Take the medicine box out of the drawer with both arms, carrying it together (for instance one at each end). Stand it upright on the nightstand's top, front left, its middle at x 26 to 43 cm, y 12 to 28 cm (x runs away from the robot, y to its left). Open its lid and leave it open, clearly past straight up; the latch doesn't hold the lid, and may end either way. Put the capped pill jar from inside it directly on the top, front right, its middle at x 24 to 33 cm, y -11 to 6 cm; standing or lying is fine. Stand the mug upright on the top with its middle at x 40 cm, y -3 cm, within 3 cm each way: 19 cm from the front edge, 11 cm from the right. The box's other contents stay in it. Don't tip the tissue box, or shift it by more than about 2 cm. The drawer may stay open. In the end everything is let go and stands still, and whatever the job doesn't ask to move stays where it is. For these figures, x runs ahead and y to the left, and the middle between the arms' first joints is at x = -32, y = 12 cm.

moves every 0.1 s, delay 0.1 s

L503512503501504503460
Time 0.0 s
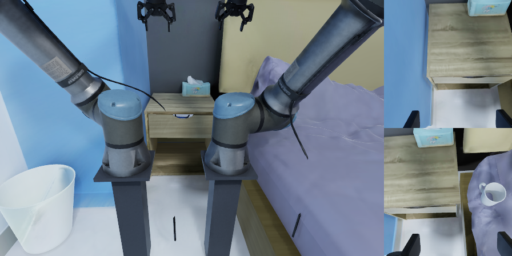C524 R542492491496587550600502504087 L466495486498588547600501504088

L506524506501508506460
L512543510502514510460
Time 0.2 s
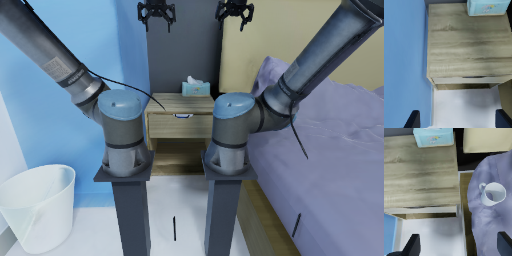C524 R542492491496587550600502504087 L467499486497588548600504500070

L514552513502517513470
L517561514503519515486
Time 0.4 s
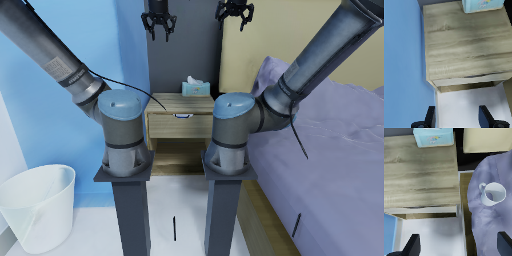C524 R542492491496587550600502504087 L470508489496587550599511490047

L516561515503519515493
L517562515503519515500
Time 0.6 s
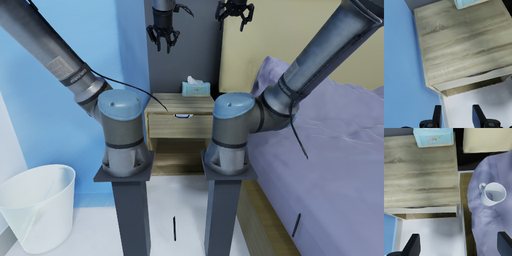C524 R542492491496587550600502504087 L473519491493585552595521479040

L517562515502520515500
L517562515502520515500
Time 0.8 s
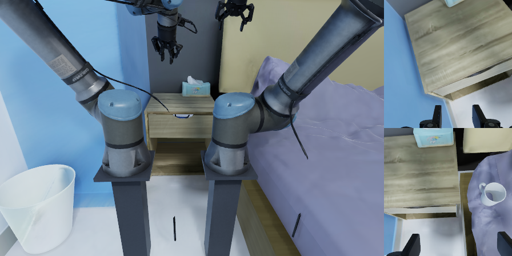C524 R542492491496587550600502504087 L476530494492584554590530468040

L516562515502520515500
L516562515503519515500
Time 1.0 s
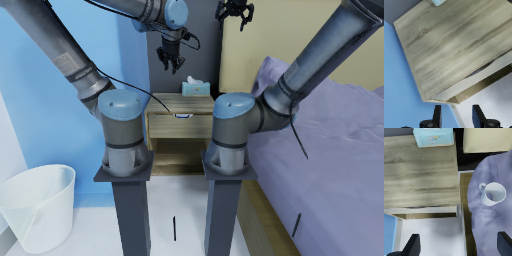C524 R542492491496587550600502504087 L478539496492582556584536459040

L517562514503519515500
L517562514503520515500
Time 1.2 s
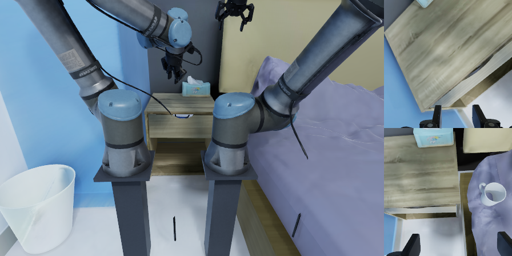C524 R542492491496587550600502504087 L481550499491581559575544451040

L517562515503520515500
L516562515503520515500
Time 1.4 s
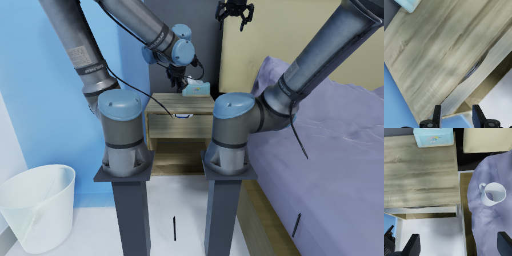C524 R542492491496587550600502504087 L484561502491578561564552443040

L516562514503519515500
L515562515502520515500
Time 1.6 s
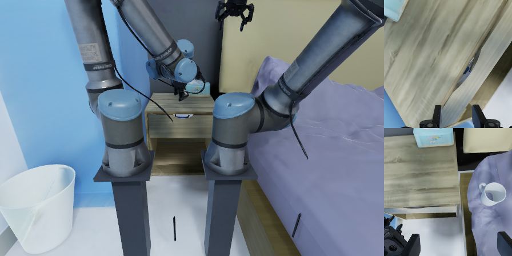C524 R542492491496587550600502504087 L487572504492576564551559437040

L515562516502520515500
L511560522502520516500
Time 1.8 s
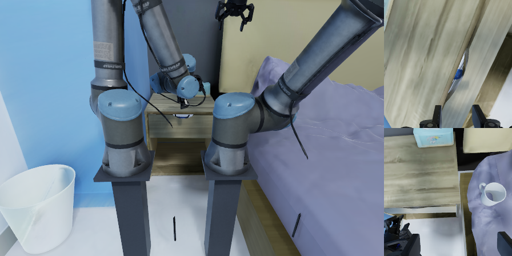C524 R542492491496587550600502504087 L491586508493574567533565431040

L507559526503519516500
L503546526503516513500
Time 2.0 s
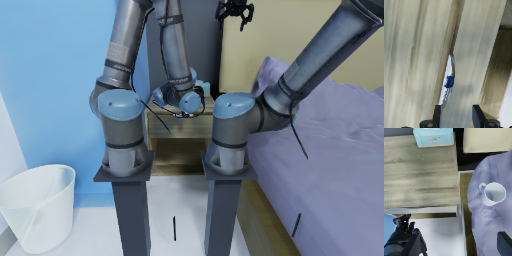C524 R542492491496587550600502504087 L492594511494573568522568430040

L501536522502513510500
L500518512501507505500
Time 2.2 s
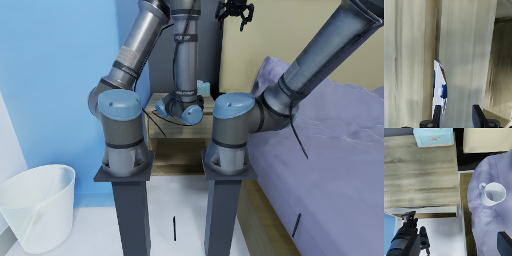C524 R542492491496587550600502504087 L493604517496571570507571429040

L500509506500503502500
hold
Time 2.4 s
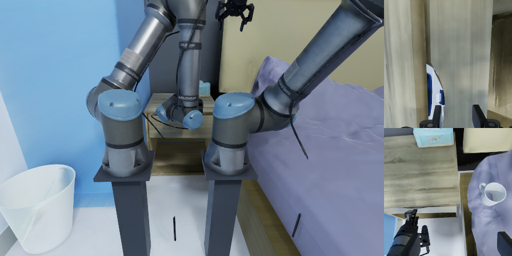C524 R542492491496587550600502504087 L493606518496571571504571429040

hold
hold
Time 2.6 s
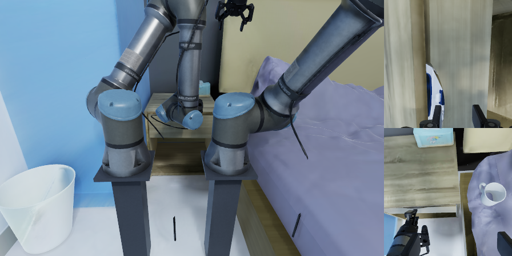C524 R542492491496587550600502504087 L493606518496571571504571429040

hold
L499504504
L499509508
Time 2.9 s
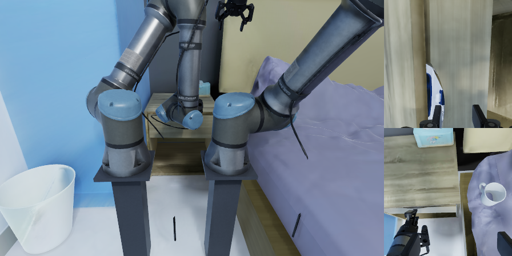C524 R542492491496587550600502504087 L493606518496571571504571429040

L499512511
L499513511
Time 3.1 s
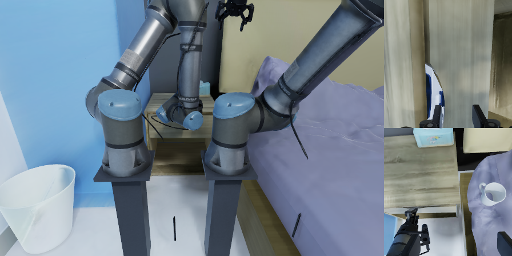C524 R542492491496587550600502504087 L493608520496571571504571429040

L499513510
L499513510
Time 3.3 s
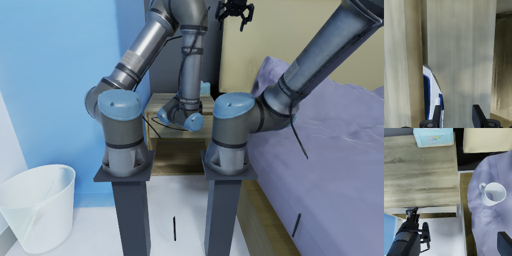C524 R542492491496587550600502504087 L493610522496571571504571429040

L500509497
L501505485
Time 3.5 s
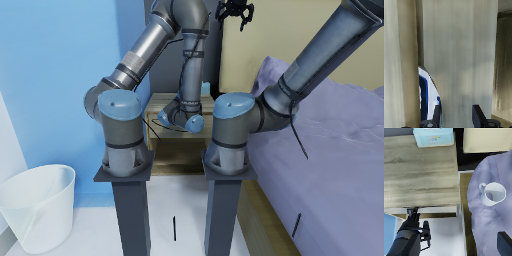C524 R542492491496587550600502504087 L493612523496571571504571429040

L502502464494499500500
L502502453488499500500
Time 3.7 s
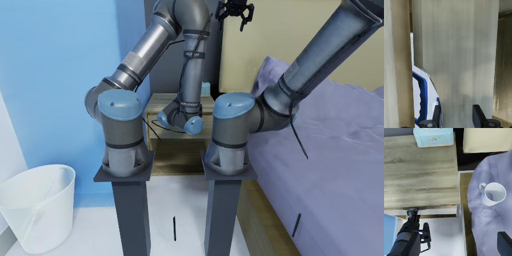C524 R542492491496587550600502504087 L493612520496571570504571429040

L503501441483500499500
L504500437483500499500
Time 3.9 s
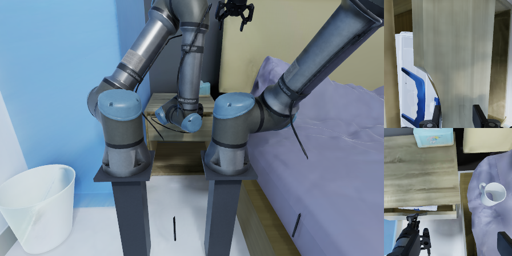C524 R542492491496587550600502504087 L493612511496576564505564424040

R504510505498498499460 L504499435483500499500
R508519510497495498460 L504498435483500499500
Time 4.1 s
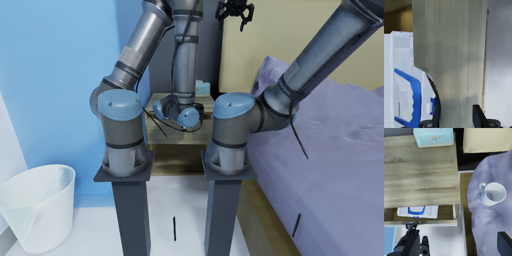C524 R542492491496587550600502505086 L494612500496583556505556417040

R516535518494491496460 L504497436484500498500
R519543521493488495469 L504497435484500499500
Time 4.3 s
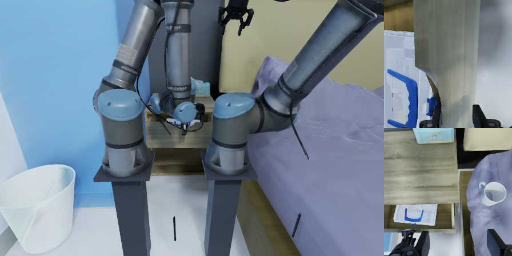C524 R545497494495588547600500510052 L495612485497590544506544411040

R523551525491487494486 L505497435484500499500
R522551525491487494493 L505497435483500499500
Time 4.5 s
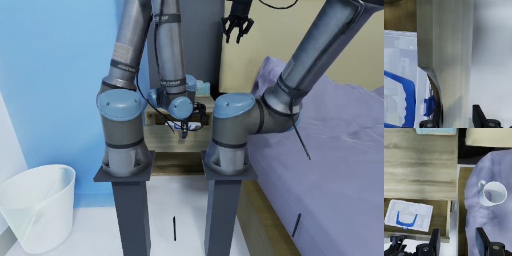C524 R549506499495591541598497518037 L495611473497594535506535407040

R523552526491487494500 L505498439484500498500
R522551526491486494500 L504498443485500499500
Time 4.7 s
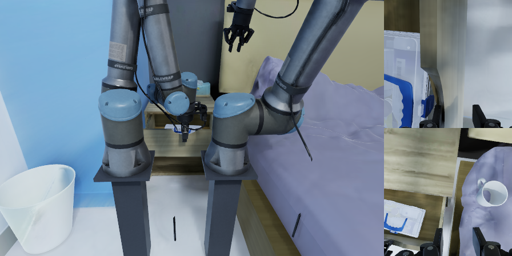C524 R553516503495593536596495526037 L496611462498597525506525403040

R523552526491486494500 L503498456489500499500
R523551526491487493500 L502498466492500500500
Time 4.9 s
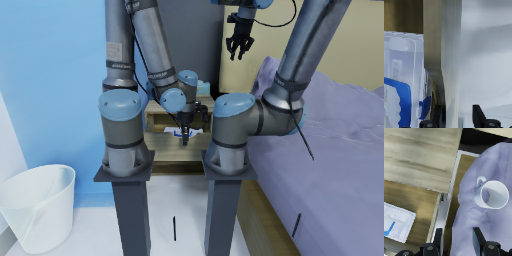C524 R556523507496595531594493533037 L497610455499598519506519402040

R523550526492487494500 L500490484496500500500
R523550526492487494500 L500481492
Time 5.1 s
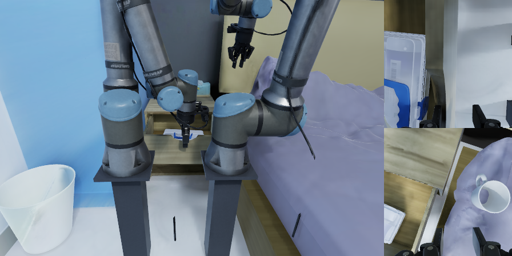C524 R560532511497597525591492541037 L497610450499599515506515401040

R523550526491486494500 L499463502500500499500
R523550526491486493500 L498453504500500498500
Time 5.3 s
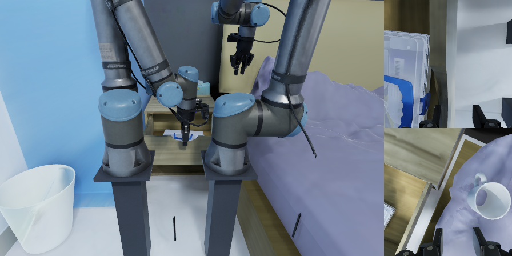C524 R564541516499598520587491549037 L497606449498599513506513401040

R523550526491487494500 L490449513498501496484
R523549526492487494500 L482454519496501495484
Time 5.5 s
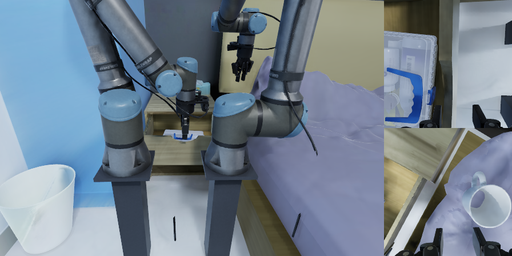C524 R568550521502599514581490557037 L496597450500599513506513401040

R519540522493490495500 L474461528495501493485
R515532517495491496500 L471465531495500492500
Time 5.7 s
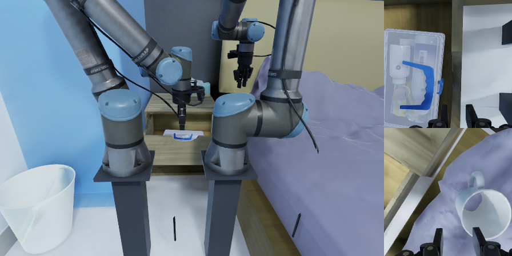C524 R572559525504599509576491564037 L492589454503599510506510401024

R508516509497496498500 L469468533494500491500
R503507504 L470469532494500491500
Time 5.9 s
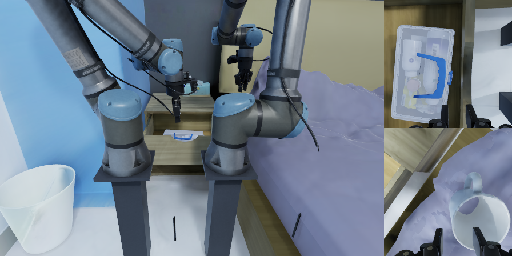C524 R575564528506600507573491568037 L487583459509599507506507400024

L476475526495501493500
L481481521496501495500
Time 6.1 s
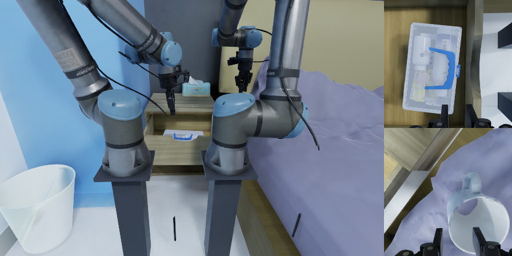C524 R575565528506600506572491568037 L480576466515599503506502400024

L491491510498500498500
L496496505
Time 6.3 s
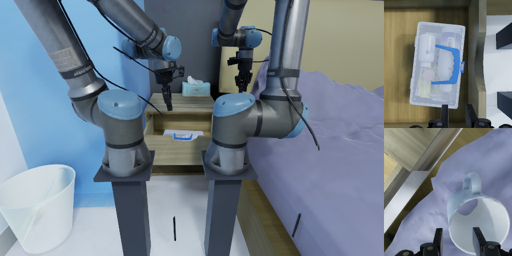C524 R575565528506600506572491568037 L479574468517599501506500400024

hold
hold
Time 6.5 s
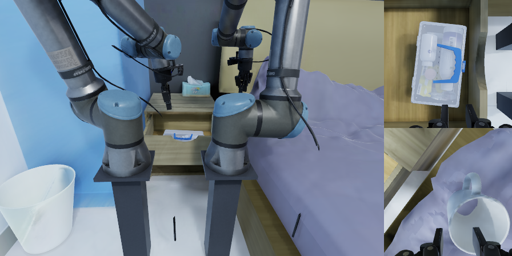C524 R575565528506600506572491568037 L478574469517599501506500400024

hold
R497511499
R493521499
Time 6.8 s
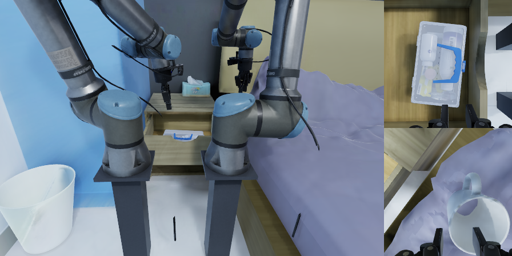C524 R575565528506600506572491568037 L478574469517599501506500400024

R493528499
R497526500
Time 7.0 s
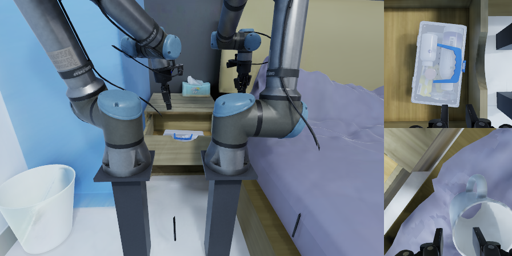C524 R574570528506600506572491568037 L478574469517599501506500400024

R500517499501500500462
R500507499501500500462
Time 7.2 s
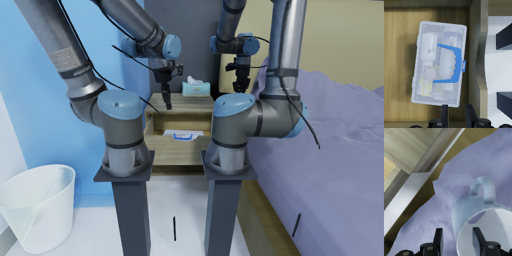C524 R573575528506600506572491568036 L478574469517599501506500400024

R500501499501500500464
R500499500500500500481
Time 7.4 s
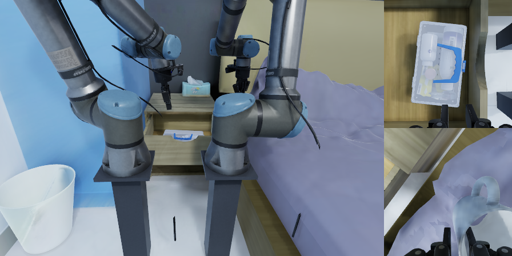C524 R573575528506600507572491568013 L478574469517599501506500400024

R500499500500500500493
R500499500500500500493
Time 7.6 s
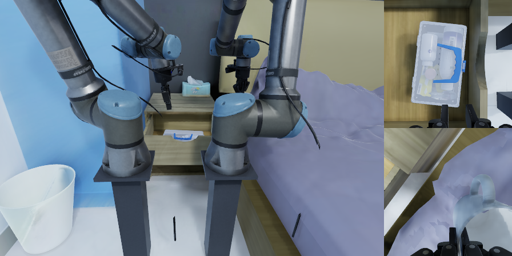C524 R573575528506600507572491568007 L478574469517599501506500400024

R500493501500500500493
R500488501
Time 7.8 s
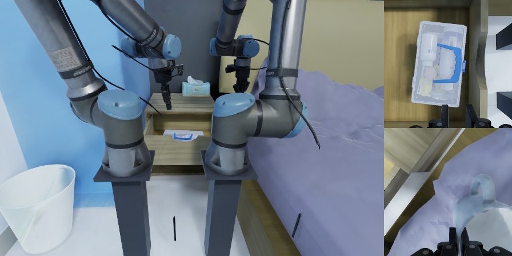C524 R573575528506600507572491568007 L478574469517599501506500400024

R500484501
R500484500
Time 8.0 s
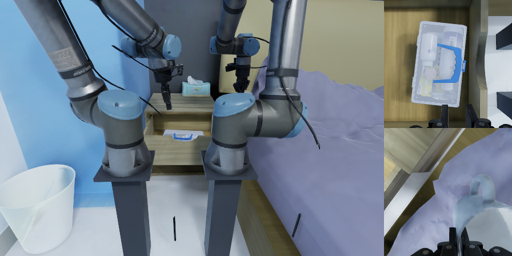C524 R573572528506600506572491568007 L478574469517599501506500400024

R500489500
R500495500
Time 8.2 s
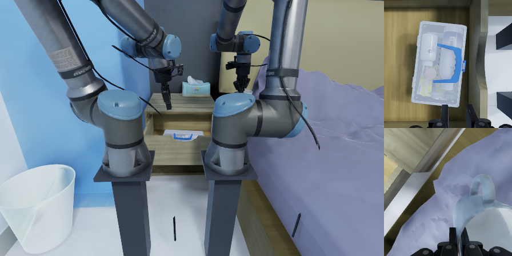C524 R573570528506600506572491568007 L478574469517599501506500400024

hold
hold
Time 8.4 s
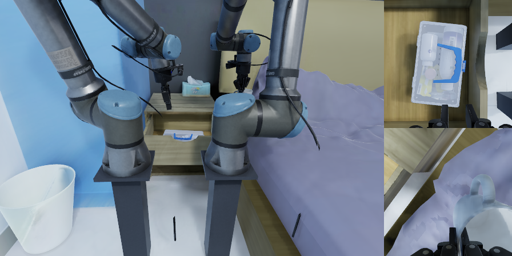C524 R573570528506600506572491568007 L478574469517599501506500400024

R492495506
R483491512
R468487522
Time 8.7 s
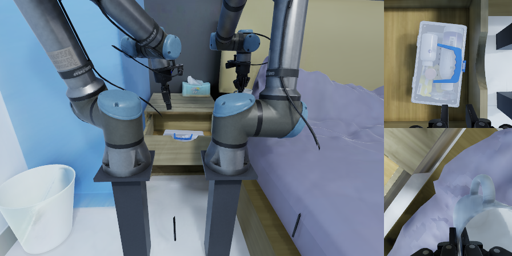C524 R572569529506600507572491568007 L478574469517599501506500400024

R459488527
R451491532
